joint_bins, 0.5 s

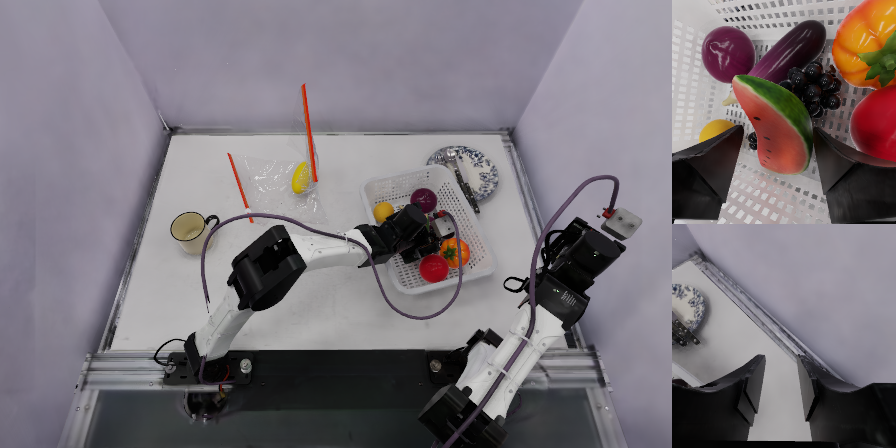R joints -45 37 42 -26 0 0, 189 -492 246, 66 -66 -35, -71 -71 0, 34. L joints -61 129 93 0 -11 20, 328 -193 70, 56 -60 -57, -83 -40 -38, 77. Camera -170 2 944, 52 1 -86, 0 -100 -1

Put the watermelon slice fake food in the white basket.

128 128 128 128 128 128 103 128 128 128 129 129 128 233
